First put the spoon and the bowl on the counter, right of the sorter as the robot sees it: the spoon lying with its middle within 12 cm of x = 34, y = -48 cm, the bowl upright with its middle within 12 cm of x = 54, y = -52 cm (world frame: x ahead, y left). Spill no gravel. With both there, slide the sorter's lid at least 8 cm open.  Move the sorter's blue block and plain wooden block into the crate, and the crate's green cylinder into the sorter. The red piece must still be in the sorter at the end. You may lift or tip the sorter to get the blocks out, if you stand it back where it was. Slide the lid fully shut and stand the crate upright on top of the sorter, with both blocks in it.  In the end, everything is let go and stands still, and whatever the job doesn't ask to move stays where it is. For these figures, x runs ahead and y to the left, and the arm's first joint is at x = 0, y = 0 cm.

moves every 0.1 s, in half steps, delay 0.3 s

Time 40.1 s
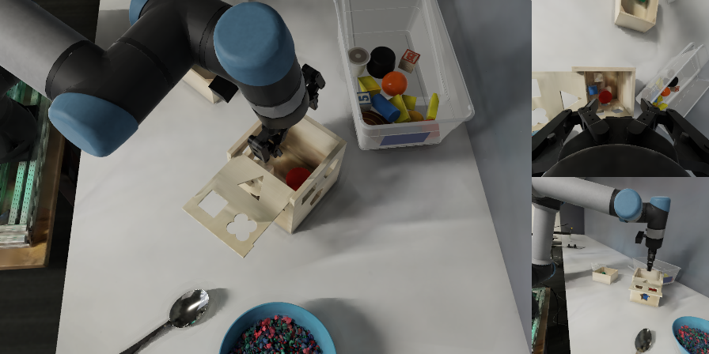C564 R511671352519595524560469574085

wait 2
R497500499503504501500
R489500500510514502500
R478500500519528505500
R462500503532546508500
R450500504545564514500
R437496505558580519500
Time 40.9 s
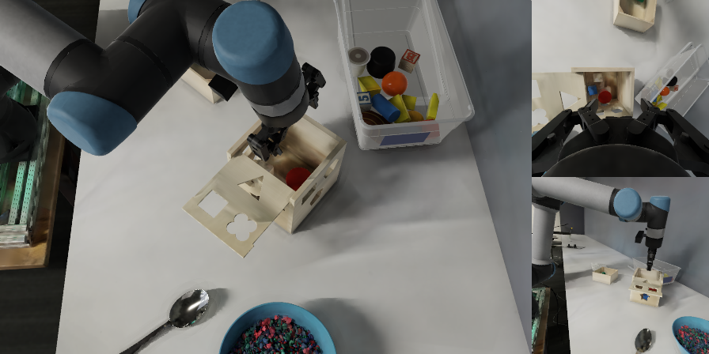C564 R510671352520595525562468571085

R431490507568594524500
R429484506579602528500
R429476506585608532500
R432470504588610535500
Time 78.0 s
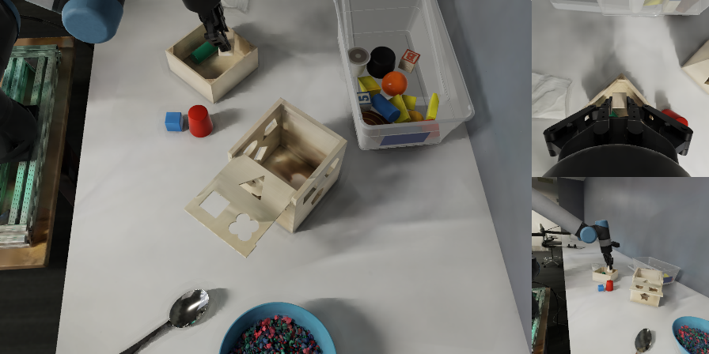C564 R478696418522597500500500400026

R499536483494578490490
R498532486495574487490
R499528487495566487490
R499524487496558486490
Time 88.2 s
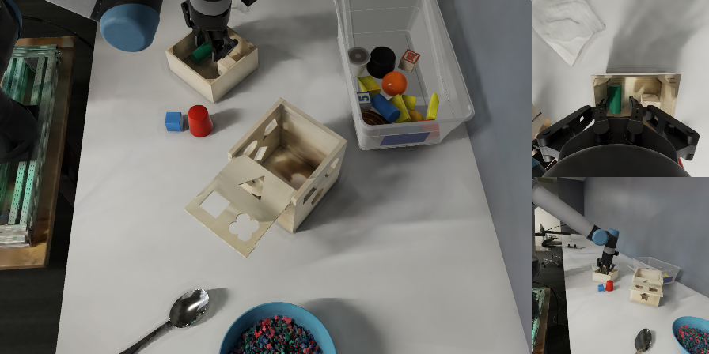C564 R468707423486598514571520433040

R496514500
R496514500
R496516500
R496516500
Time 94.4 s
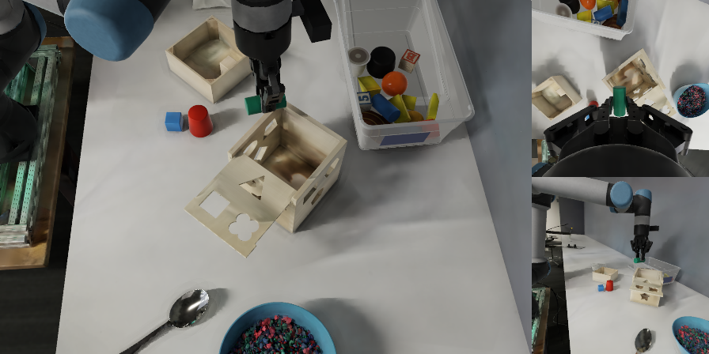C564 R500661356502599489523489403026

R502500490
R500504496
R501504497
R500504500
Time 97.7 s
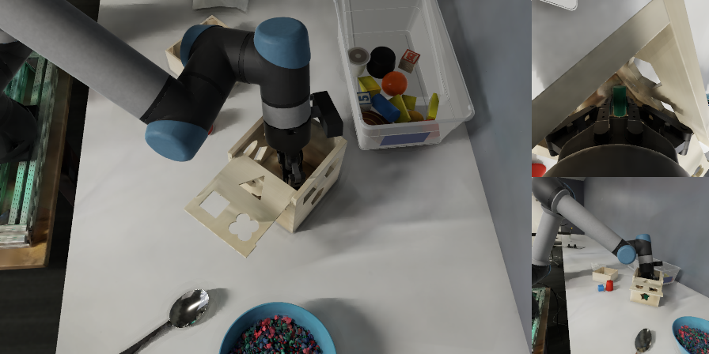C564 R510707343507594466519466408026

R502486499
R502474499
R502462499
R502454499
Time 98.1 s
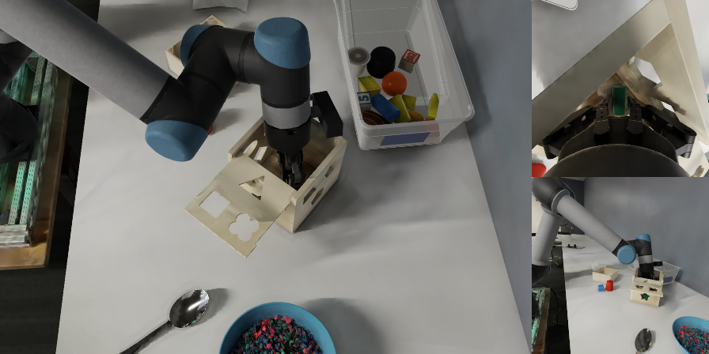C564 R510707343507594466519466408034

R502448499
R502446499
R502446499
R502444499
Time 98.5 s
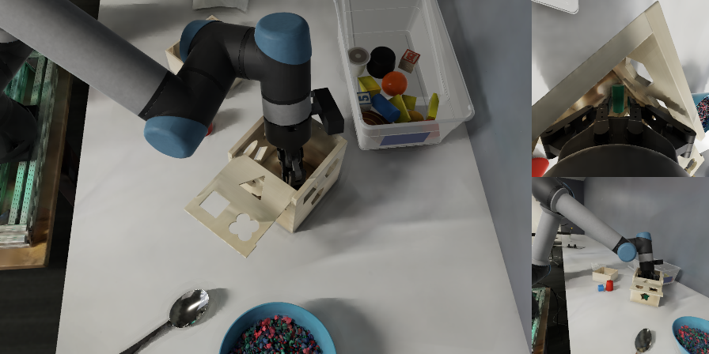C564 R510703343506594466520466408034

R502444499
R502444499
R502444499
R502444499
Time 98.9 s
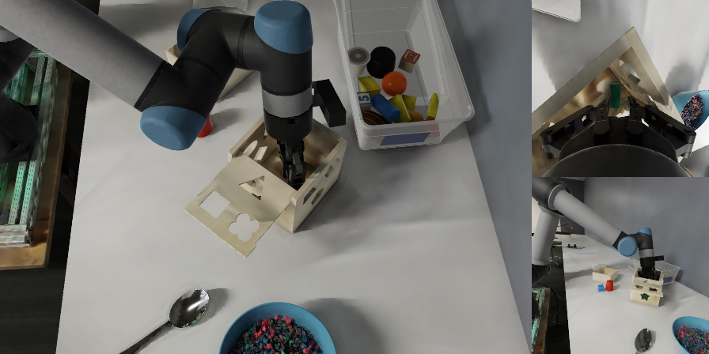C564 R510698343506594467520466408034

R502444499
R502444499
R502444499
R502444499
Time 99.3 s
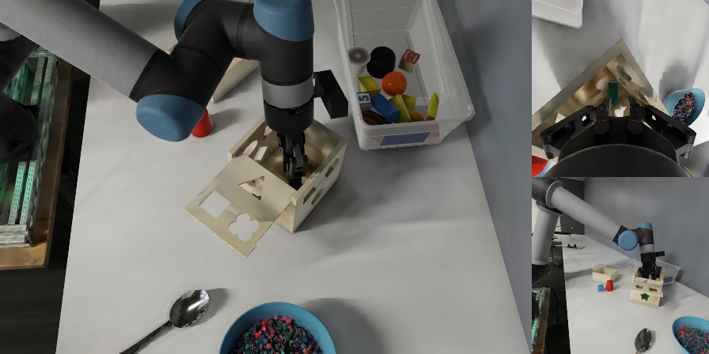C564 R510692343506594467520466408034

R502444499
R502444499
R502456499
R502468499
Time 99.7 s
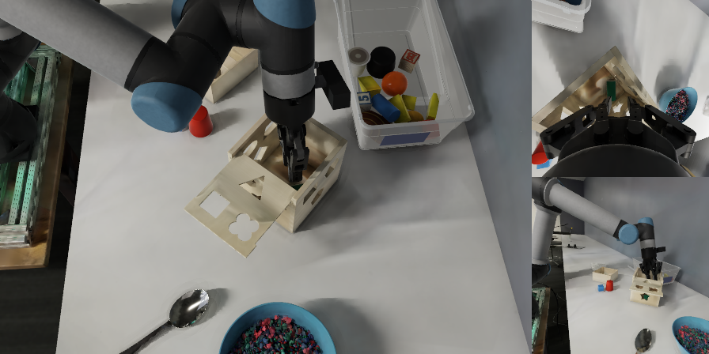C564 R510686343506594467520466408034

R502478499
R502486499
R502490499
R502494499
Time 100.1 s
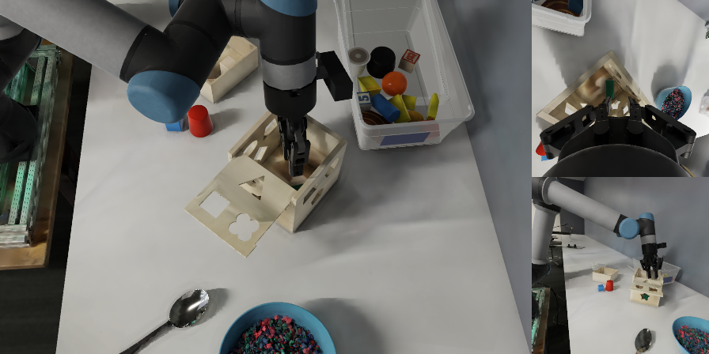C564 R510682343506594466520466408034

hold
hold
hold
hold
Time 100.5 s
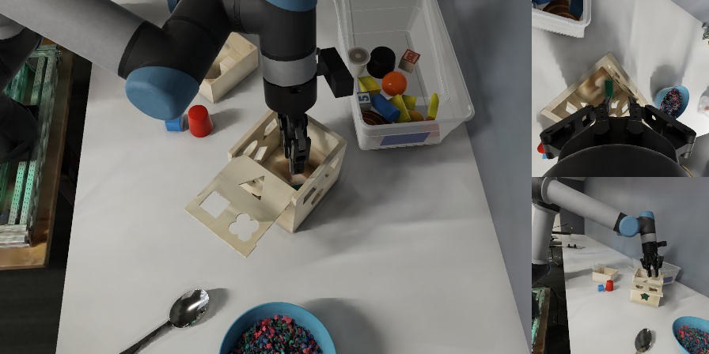C564 R510680343507594466519466408034

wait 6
R498492501500500500527
R498482501500500500527
R498470501500500500527
R500460500500500500526
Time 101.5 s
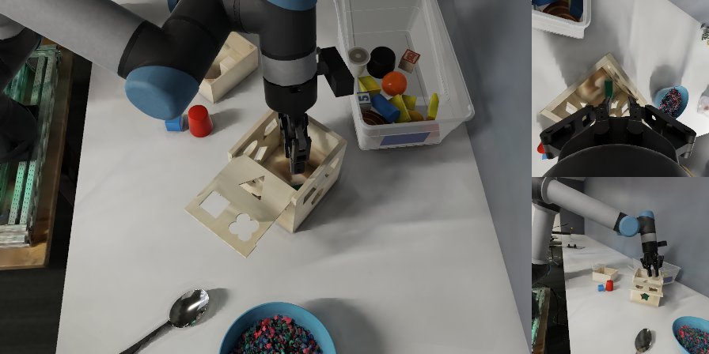C564 R510680343507594466519465408034

R500452500500500500511
R502450499
R502458499
R502468499
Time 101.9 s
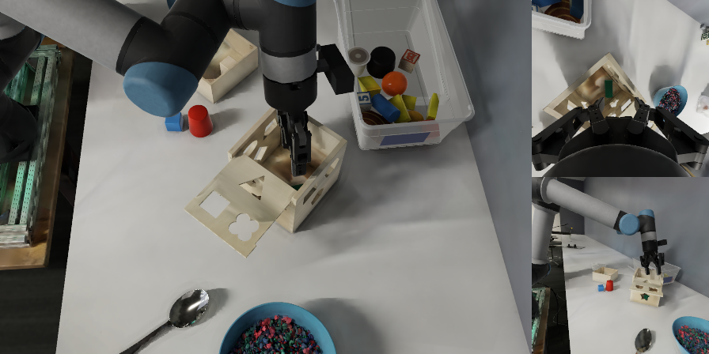C564 R510678343507594466519466408060

R500478500
R500486500
R500488500
R500492500
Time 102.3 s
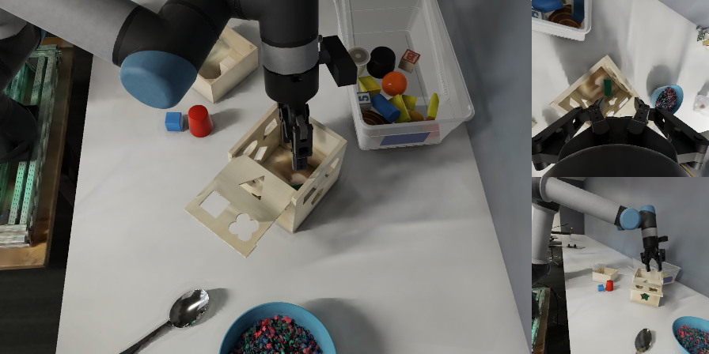C564 R510674343506594466519466408060

R500494500
hold
hold
hold
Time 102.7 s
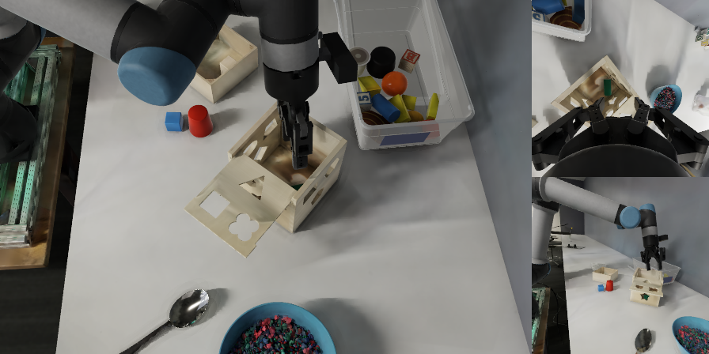C564 R510672343507594466519466408060

hold
R481500517503498503500
R428496560516490506500
R354494619529480512500
R282500679544472517500
R308502658538476514500
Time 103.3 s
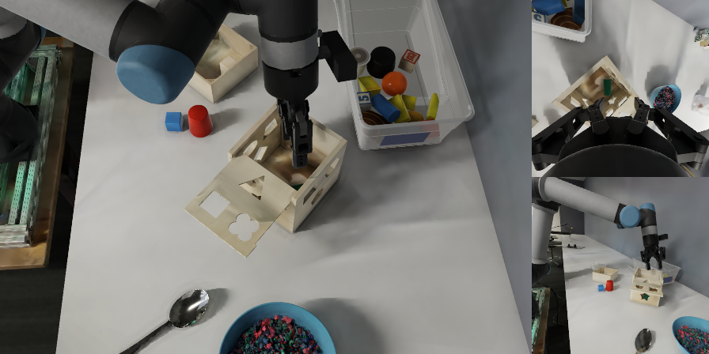C564 R509672344507594467520466408060

R278512681545474514500
R337514635532480510500
R327522641535480511500
R353522620530484509500
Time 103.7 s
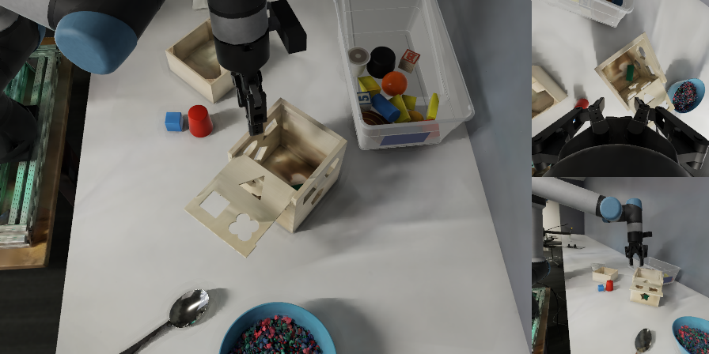C564 R487671362504598482531482407060

R390520589522488506500
R428516560515492505500
R460512534510496502500
R479508517505498502500
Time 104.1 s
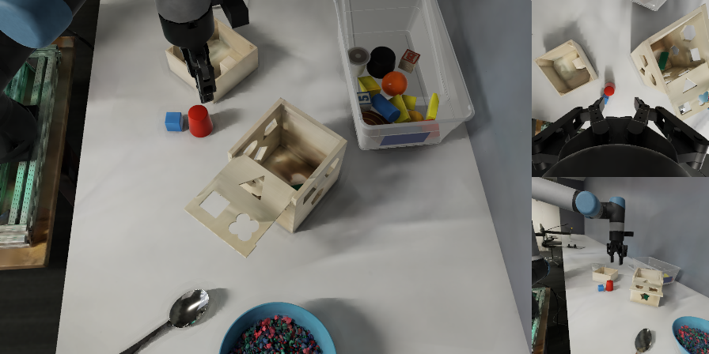C564 R468672378501600496538496408060

R490506508
R493506505
R496506502
R498504501
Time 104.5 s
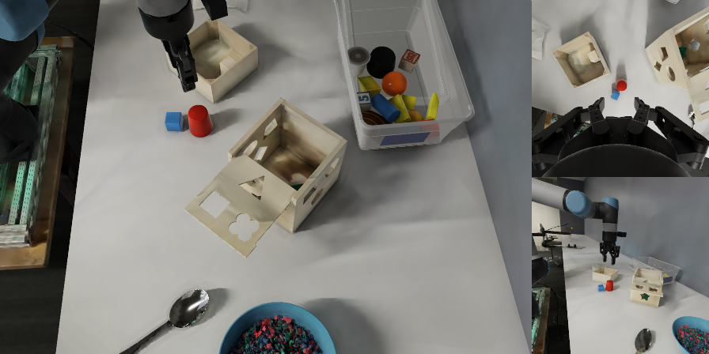C564 R463673382500600499540499408060

hold
hold
hold
hold
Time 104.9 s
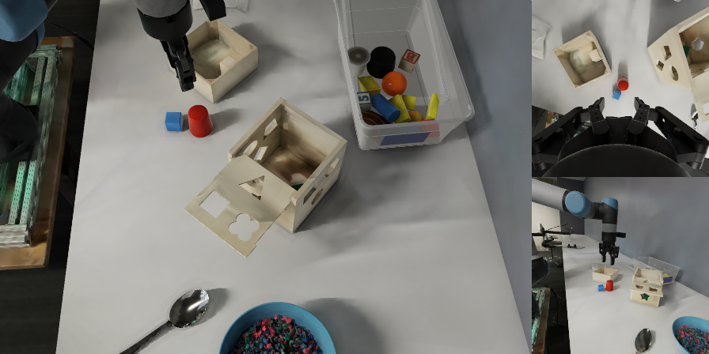C564 R463674382500600500540500408060

R507518495500506500500
R518568490500520500500
R525630487500540500500
R527682487500556500500
R520704490500564500500
R510680494500556500500
R503630497500542500500
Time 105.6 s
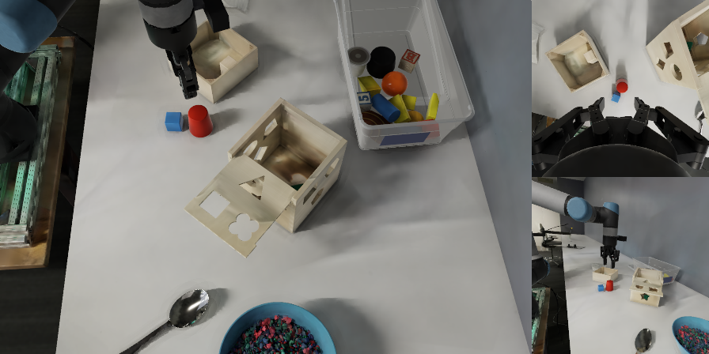C564 R465683381500600500531500405060

R500580500500526500500
R498542501500514500500
R498520501500506500500
R500510500
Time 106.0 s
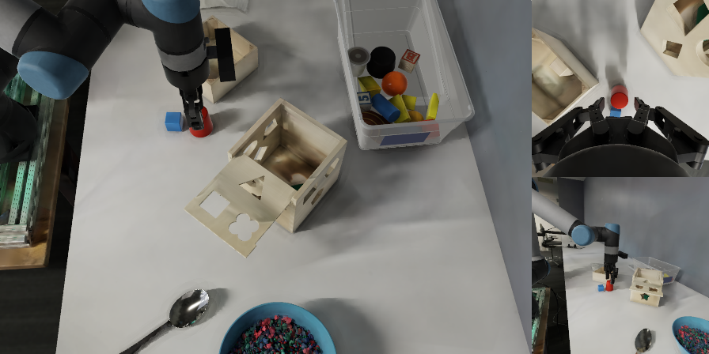C564 R466703380500600500510500400060

R500504500
hold
hold
hold
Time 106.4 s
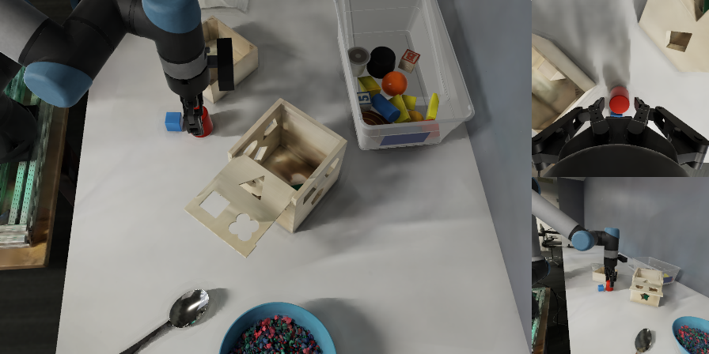C564 R466706380500600500507500400060

hold
R500498500500500500460
R500498500500500500460
R500498500500500500460
hold
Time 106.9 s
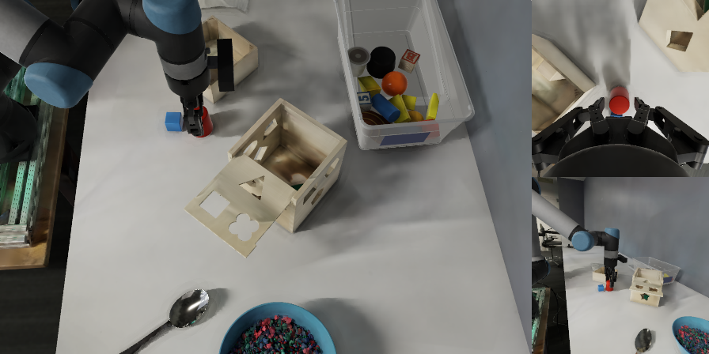C564 R466706380500600500507500400060

R500498500500500500460
R500496500500500500461
R500496500500500500461
R500496500499500498461
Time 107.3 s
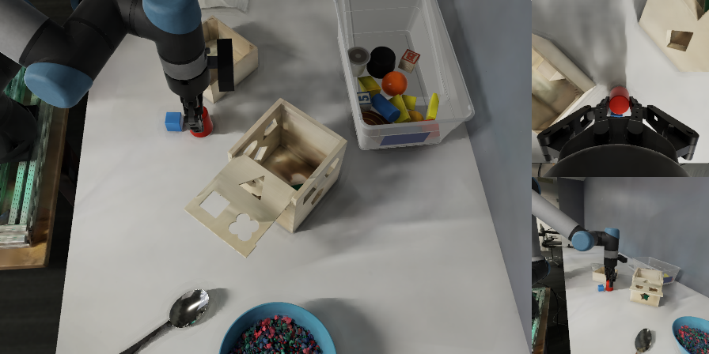C564 R466706380499600500507500400039

R502484499
R502472499
R502464499
R502456499
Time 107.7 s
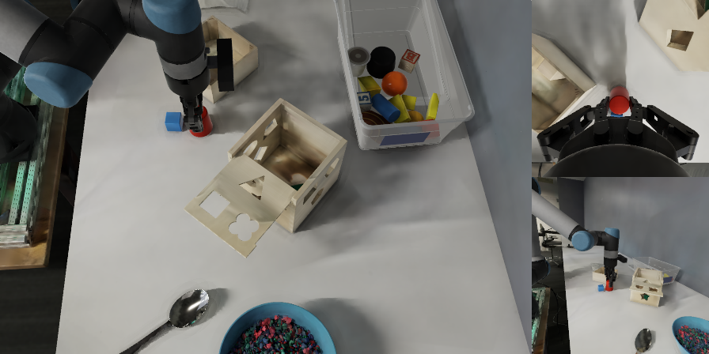C564 R466706380499600500507500400039

R500454500
R500452500
R500450500
R500450500
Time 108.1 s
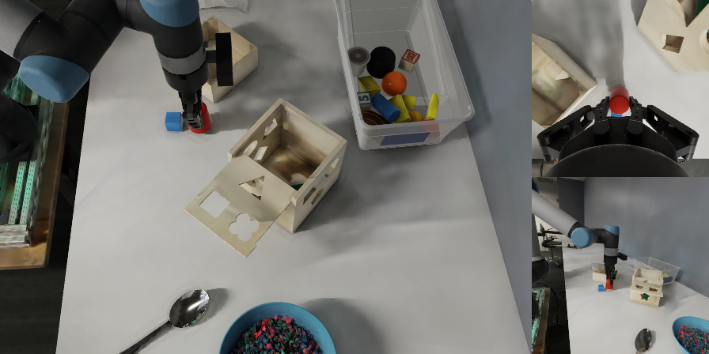C564 R466701380500600500507500400039

R502450499
R502450499
R502462499
R502474499
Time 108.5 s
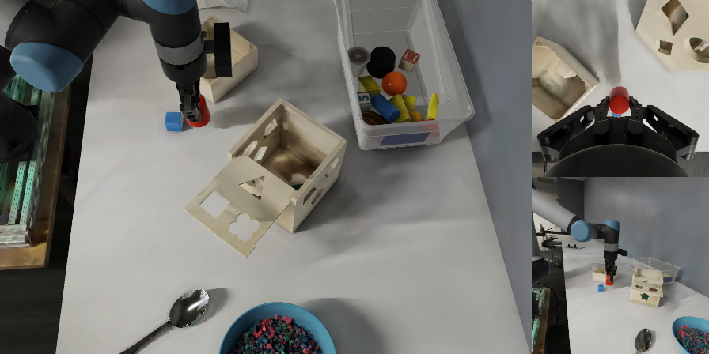C564 R466695380500600500507500400039

R500484500
R500492500
hold
hold
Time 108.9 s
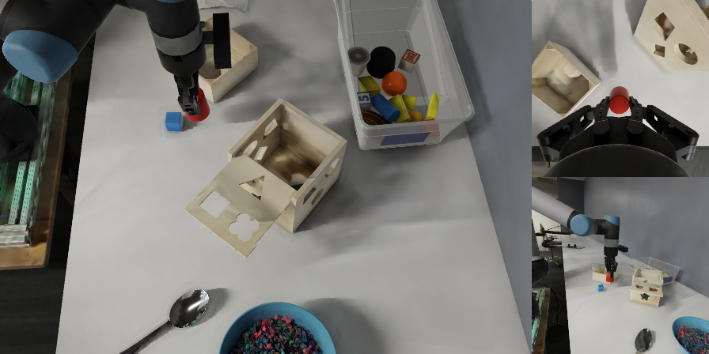C564 R466691380500600500507500400039

hold
hold
hold
hold
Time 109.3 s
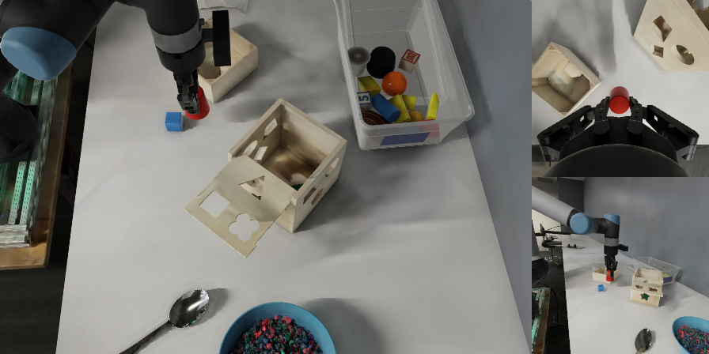C564 R466690380500600500507500400039

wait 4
R507496497
R526476485503498501490
R554448469503496503490
R586414447505492502490
R613382427508490503490
R630358411510488502490
R637344402510486502490
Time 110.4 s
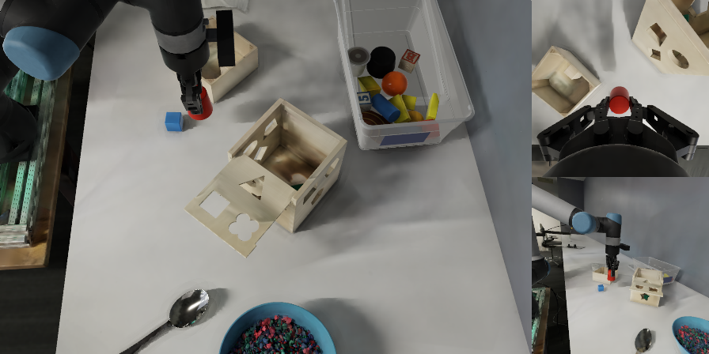C564 R470687378500600501508501400039

R633338399511486500490
R621344400511486500490
R605358409511488500490
R583380422509490501490
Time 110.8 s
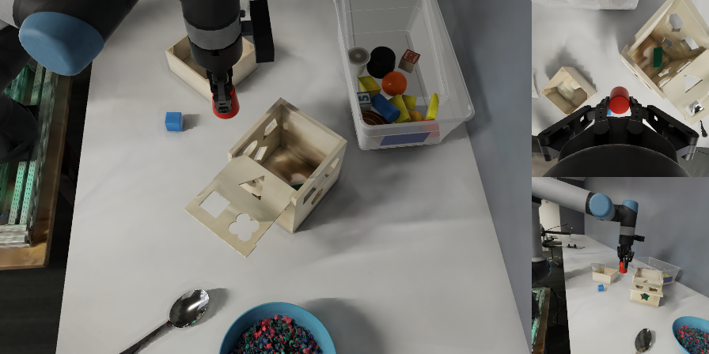C564 R485670368498600504513505401039

R560410441506492500490
R538440461504494500490
R521464478
R511480489
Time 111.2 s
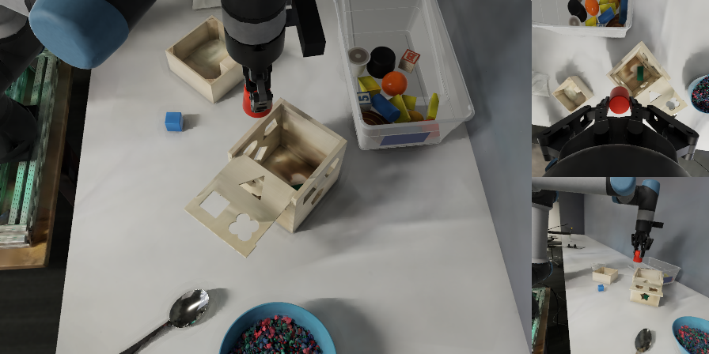C564 R497654357498600508518509402039

R507490495
R503494497
R502496499
hold
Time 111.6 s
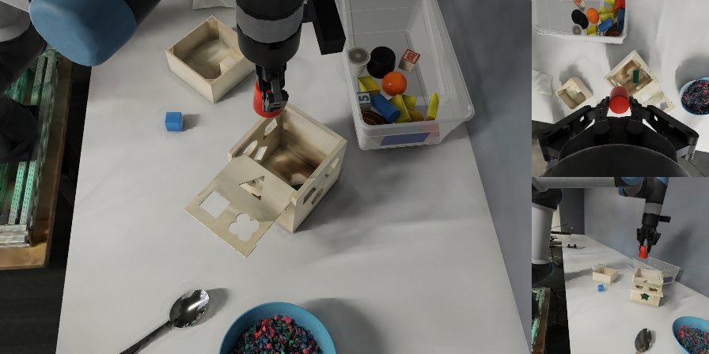C564 R500650354498600509519510402039

hold
hold
hold
hold
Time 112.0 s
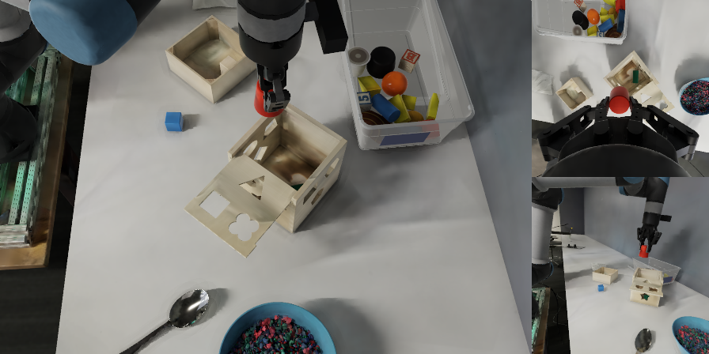C564 R500650354498600510519510402039

R508532499503500501490
R529608497510500502490
R549706497519500503490
R554792504528500506490
R543754504524500505490
R528764514526500504490
R513716516521500504490
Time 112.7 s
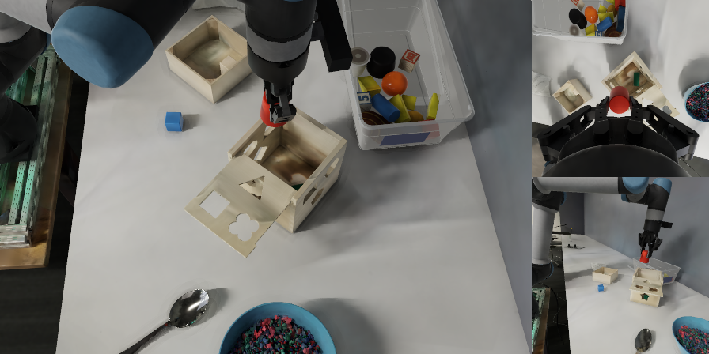C564 R504665354497599514519515403039

R506658515514500503490
R500602511510500502490
R499558507
R497530503
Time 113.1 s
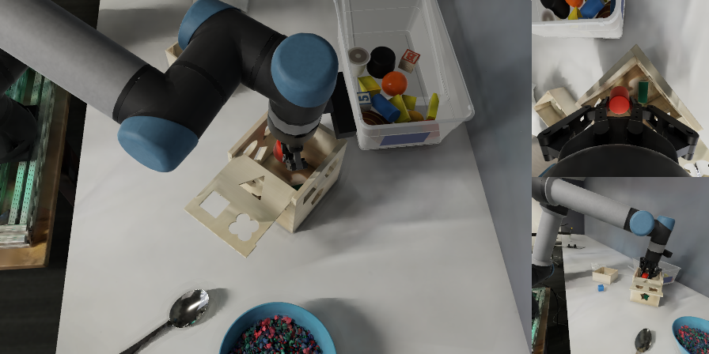C564 R508694355495597524519525405039

R498516501
R498508501
R500504500
hold
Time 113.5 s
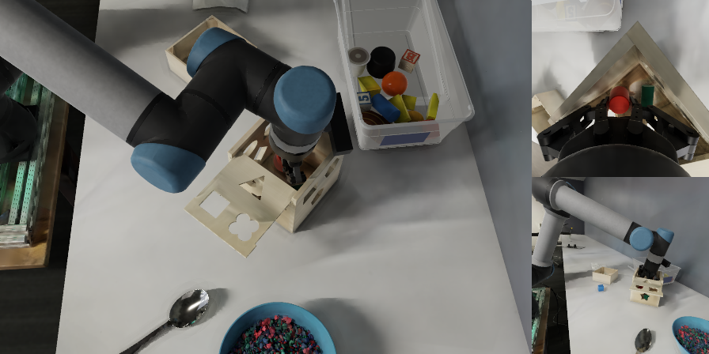C564 R508701356495596526519527405039

hold
hold
R500498500500500500514
R500496500500500500506
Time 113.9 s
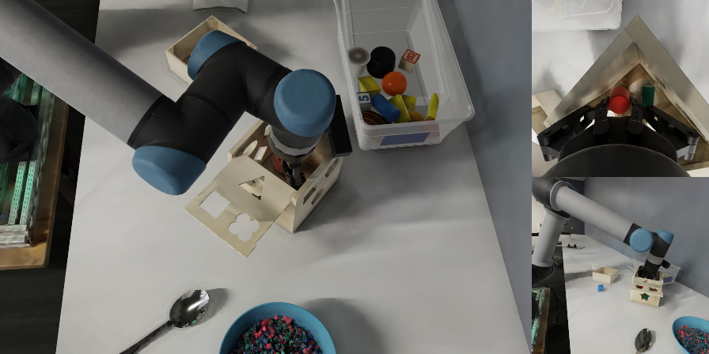C564 R508701356494596526519527406039

R500496500500500500506
R500496500500500500506
R500484500
R502474499
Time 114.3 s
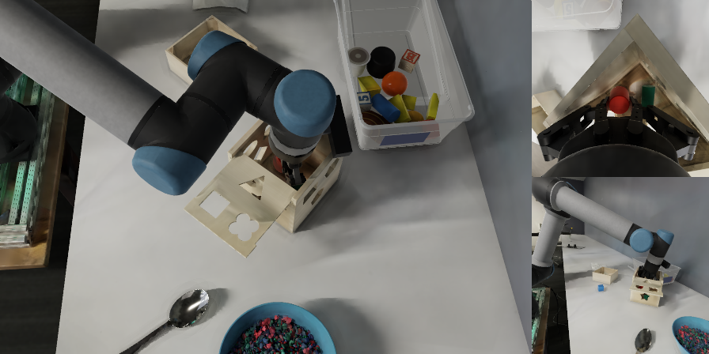C564 R508701356494596526519527406044

R502462499
R502456499
R500450500
R500448500
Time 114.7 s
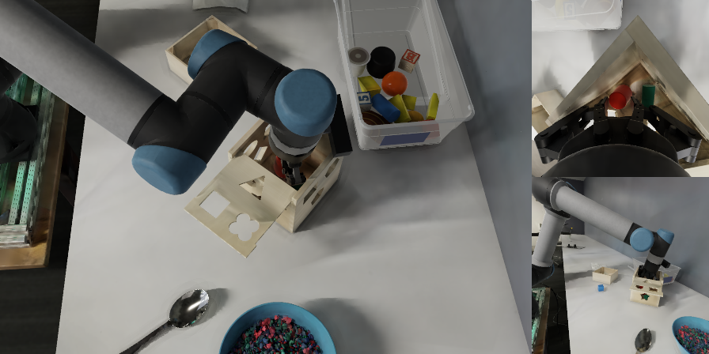C564 R508700356494596527519527406045

R500448500
R500448500
R500448500
R500448500
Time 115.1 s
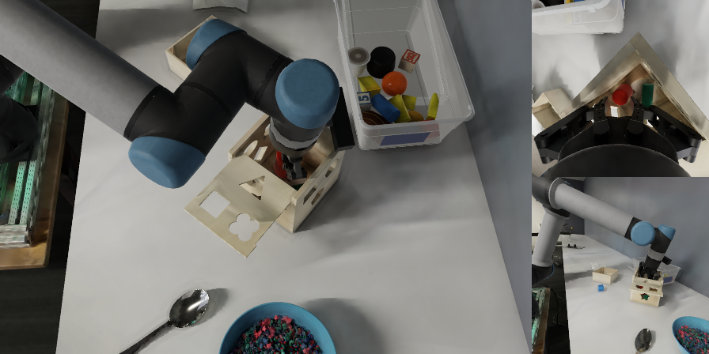C564 R508695356494596527518527406045

R500448500
R500446500
R502446499
R502446499
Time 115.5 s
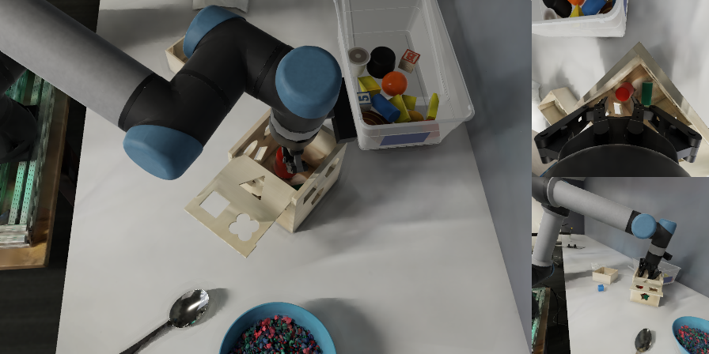C564 R508689356494596527518527406045

R502446499
R500448500
R500448500
R500448500
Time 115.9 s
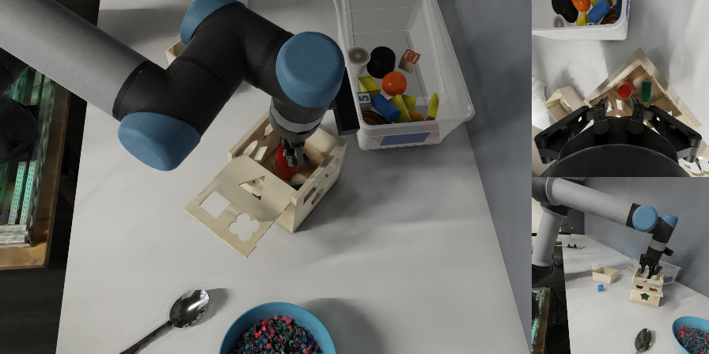C564 R508684356494596527518527406045

R500448500
R500446500
R500458500
R500468500
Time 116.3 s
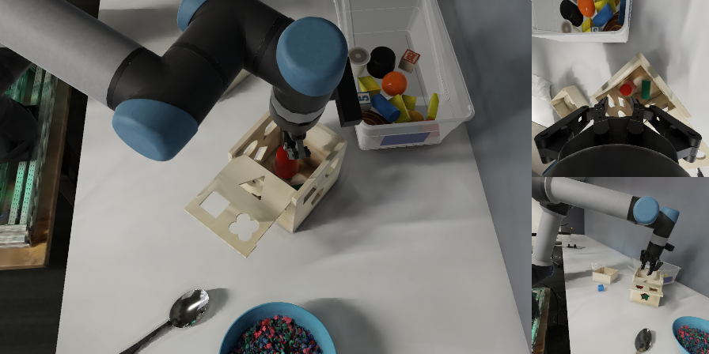C564 R508678356494596527518527406045

R500480500
R500488500
R500492500
R500492500
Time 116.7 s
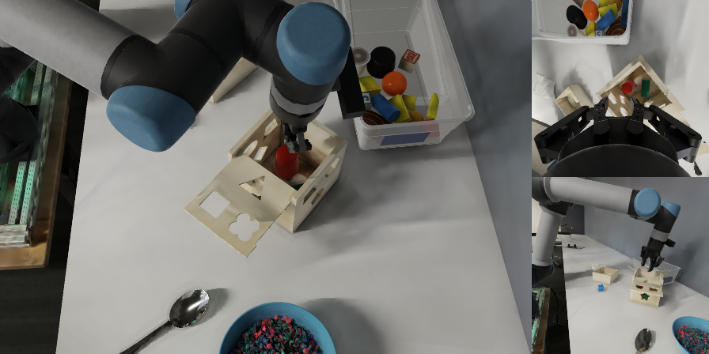C564 R508674356494596527518527406045

R500494500
R500496500
hold
hold
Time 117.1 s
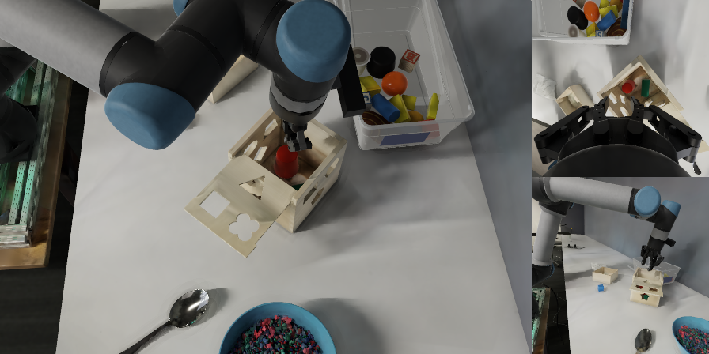C564 R508673356494596527519527406045

hold
R494502485496504502500
R477506449486518504500
R450510395473538509500
R416514340458562513500
R383512291447584518500
